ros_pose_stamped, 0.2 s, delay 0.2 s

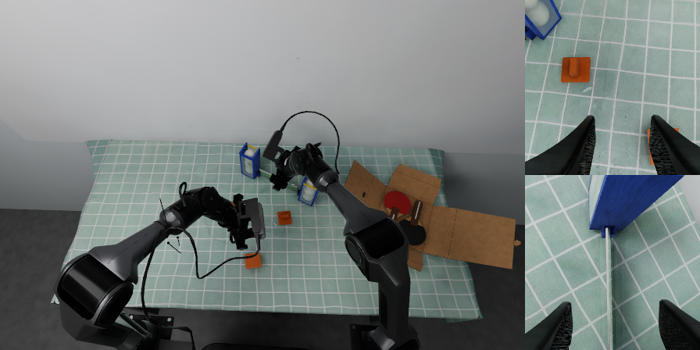R 462 -45 111, 33 26 -91, 88 -44 19, 60. L 270 18 141, 8 -57 -82, -99 -14 0, 39. Camera -7 -4 911, 50 1 -87, 3 -100 0
right_pose: {position: {x: 0.4622, y: -0.0451, z: 0.1113}, orientation: {x: -0.822, y: -0.528, z: -0.213, w: 0.019}}
right_gripper: {position: 0.0602}
left_pose: {position: {x: 0.2698, y: 0.0180, z: 0.1411}, orientation: {x: 0.718, y: -0.627, z: 0.229, w: 0.196}}
left_gripper: {position: 0.0392}

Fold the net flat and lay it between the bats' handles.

right_pose: {position: {x: 0.4679, y: -0.0394, z: 0.0934}, orientation: {x: -0.822, y: -0.529, z: -0.213, w: 0.018}}
right_gripper: {position: 0.0599}
left_pose: {position: {x: 0.2696, y: 0.0180, z: 0.1409}, orientation: {x: 0.719, y: -0.627, z: 0.228, w: 0.197}}
left_gripper: {position: 0.0403}
